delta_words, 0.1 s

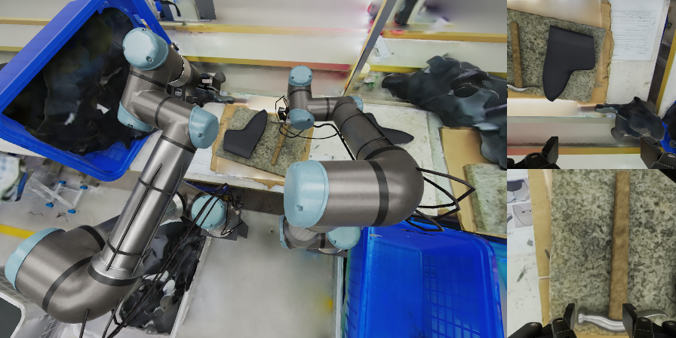R 113 864 533, 2 100 5, -95 0 31, 55. L -212 570 501, 7 89 45, -99 0 16, 88. Camera 981, -7 94 35, 100 8 0

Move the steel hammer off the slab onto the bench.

R left 30 down 40 away 13 tipnear 3 cw 1 tipleft 1 open 1
